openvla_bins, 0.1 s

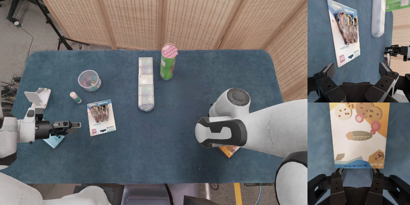R 266 107 860, 1 38 92, -77 60 -23, 46. L -339 113 795, 83 2 55, 52 -37 -77, 85. Camera 862, -1 -38 -93

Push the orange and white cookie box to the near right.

136 136 124 126 129 131 138 124 127 128 137 123 139 255
